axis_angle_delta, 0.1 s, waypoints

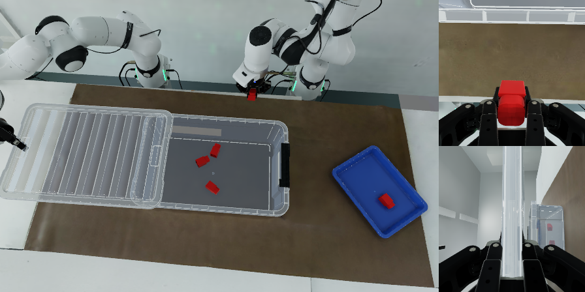R 573 -751 207, 47 87 11, 2 12 -99, 15. L 266 105 206, -2 2 -100, 2 -100 -2, 31. Camera 979 30 1286, -40 -3 -92, -8 100 0

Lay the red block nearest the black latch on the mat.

right position: 0.0 0.0 -0.1; rotation: -0.64 0.66 -0.40 0.4; gripper: 0.1
left position: -0.4 0.7 -9.7; rotation: -0.49 -0.85 -0.19 1.5; gripper: 0.0
